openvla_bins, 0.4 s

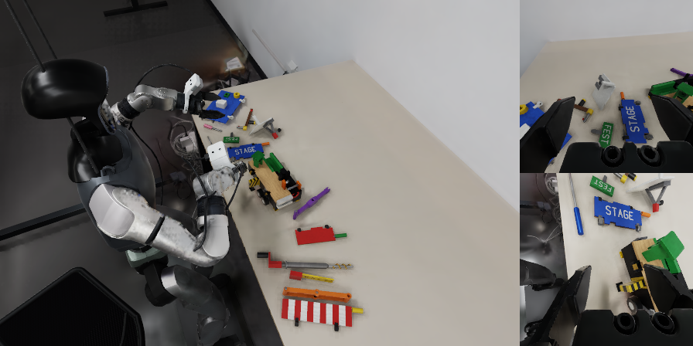R -73 -4 928, 14 -14 98, 91 -37 -18, 55. L -126 -209 988, 92 5 38, 21 76 -62, 82. Camera 792, 0 -64 -77

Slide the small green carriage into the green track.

127 109 133 173 141 164 174 128 128 128 128 128 128 255
